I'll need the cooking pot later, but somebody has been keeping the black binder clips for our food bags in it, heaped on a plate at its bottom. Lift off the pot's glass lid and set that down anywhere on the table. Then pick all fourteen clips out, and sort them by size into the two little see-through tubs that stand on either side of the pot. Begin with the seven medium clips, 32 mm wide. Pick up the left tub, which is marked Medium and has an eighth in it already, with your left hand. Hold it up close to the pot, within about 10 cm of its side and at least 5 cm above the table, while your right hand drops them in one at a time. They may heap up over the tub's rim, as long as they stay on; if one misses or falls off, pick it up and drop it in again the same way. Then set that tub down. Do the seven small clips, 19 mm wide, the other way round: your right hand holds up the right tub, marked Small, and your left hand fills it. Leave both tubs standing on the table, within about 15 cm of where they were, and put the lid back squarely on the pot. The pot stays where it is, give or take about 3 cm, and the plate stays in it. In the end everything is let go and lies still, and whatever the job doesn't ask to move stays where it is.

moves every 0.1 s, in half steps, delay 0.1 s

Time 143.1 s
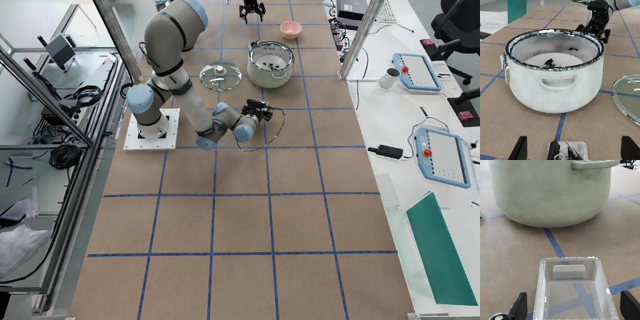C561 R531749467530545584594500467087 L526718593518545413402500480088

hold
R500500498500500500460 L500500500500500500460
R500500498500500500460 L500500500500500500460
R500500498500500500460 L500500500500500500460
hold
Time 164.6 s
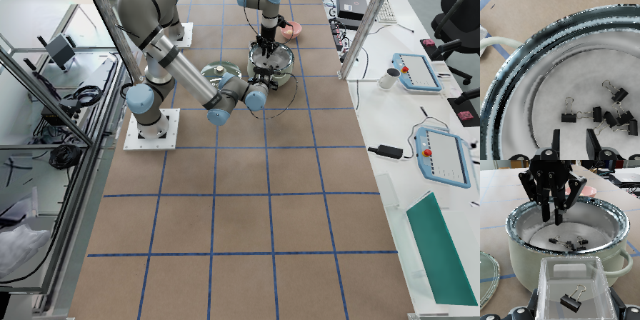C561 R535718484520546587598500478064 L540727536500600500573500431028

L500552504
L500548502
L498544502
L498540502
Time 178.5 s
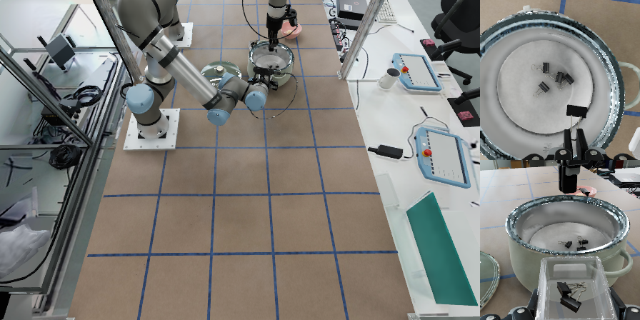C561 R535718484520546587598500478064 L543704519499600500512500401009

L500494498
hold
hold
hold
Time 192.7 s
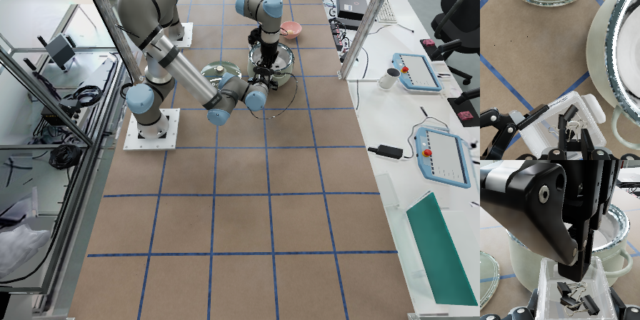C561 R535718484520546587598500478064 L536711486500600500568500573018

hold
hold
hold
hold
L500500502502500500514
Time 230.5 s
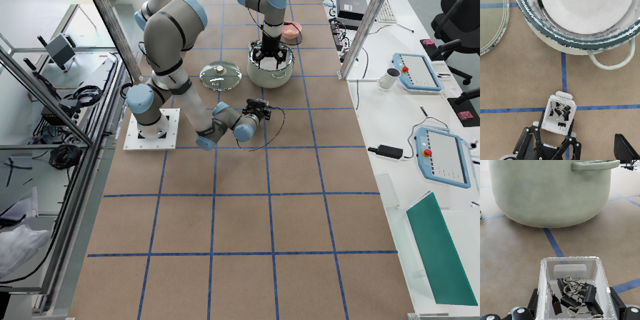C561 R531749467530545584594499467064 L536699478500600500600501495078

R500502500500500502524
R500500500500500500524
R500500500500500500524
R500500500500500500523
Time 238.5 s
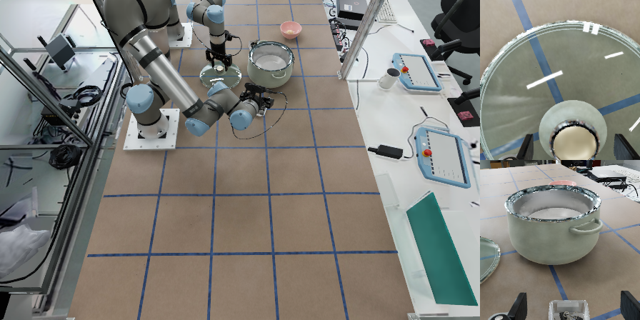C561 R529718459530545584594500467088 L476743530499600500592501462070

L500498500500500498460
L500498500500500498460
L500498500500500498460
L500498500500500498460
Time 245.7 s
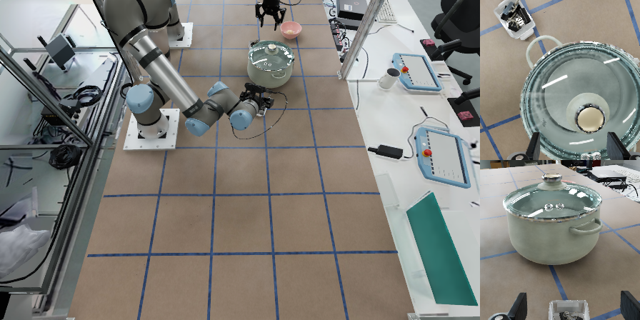C561 R529718459530545584594500467088 L540687536500600500592500462066

hold
hold
hold
hold
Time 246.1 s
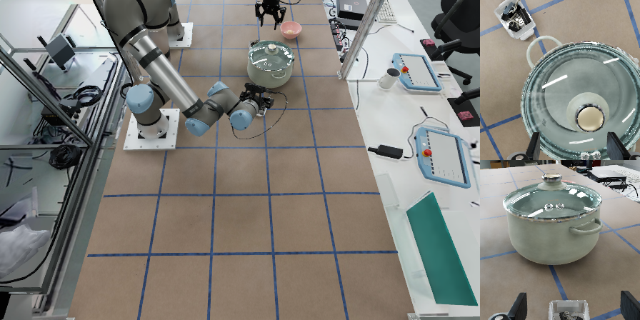C561 R529718459530545584594500467088 L539687536500600500592500462066

hold
hold
hold
hold
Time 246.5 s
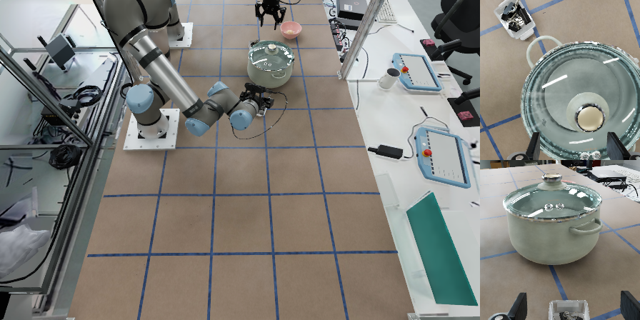C561 R529718459530545584594500467088 L539687536500600500592500462066

hold
hold
hold
hold
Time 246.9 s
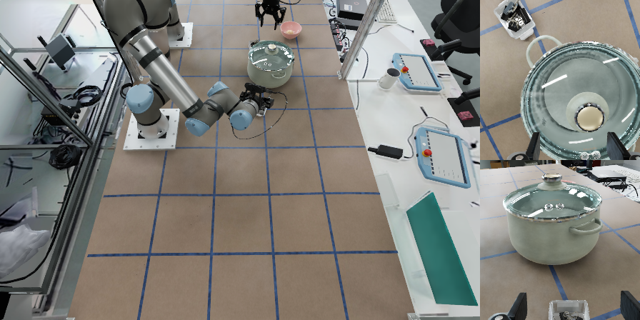C561 R529718459530545584594500467088 L539687536500600500592500462066

hold
hold
hold
hold
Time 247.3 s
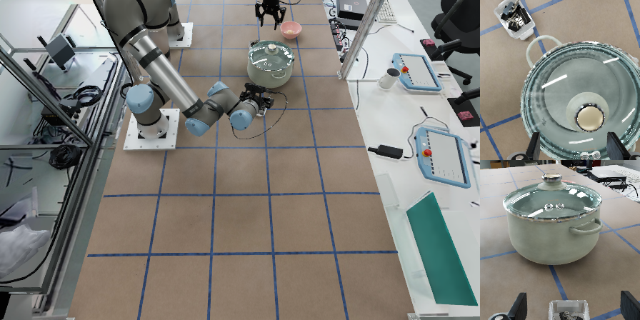C561 R529718459530545584594500467088 L539687536500600500592500462066

done
